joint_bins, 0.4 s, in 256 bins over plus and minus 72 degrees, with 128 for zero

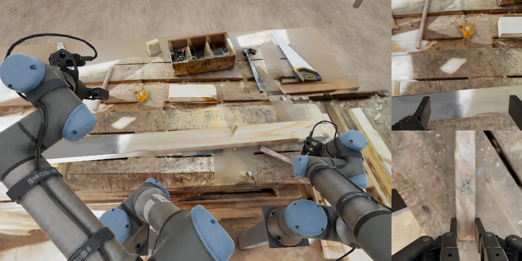R joints -100 -72 -153 -42 99 -68, 245 -460 34, 9 15 -98, 85 -53 0, 21. L joints -46 -53 -110 -84 70 41, 377 376 428, 51 1 -86, -3 -100 -3, 87. Camera -110 44 996, 51 -1 -86, -5 -100 -1

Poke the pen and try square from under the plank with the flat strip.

176 149 119 122 124 167 0 128 128 128 128 128 128 255
